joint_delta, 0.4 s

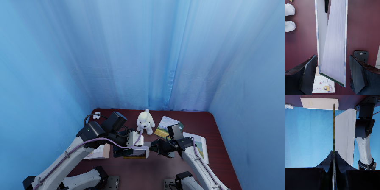R joints 18 56 38 -49 -47 115, 148 -29 172, 3 78 -62, -100 -2 -6, 2. L joints -41 60 76 -79 21 43, 121 73 246, 8 -56 -82, -100 -3 -8, 62. Camera -115 -22 881, 69 4 -72, 5 -100 -1

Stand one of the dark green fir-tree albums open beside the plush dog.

R499500477532492503498 L501504510490496500508
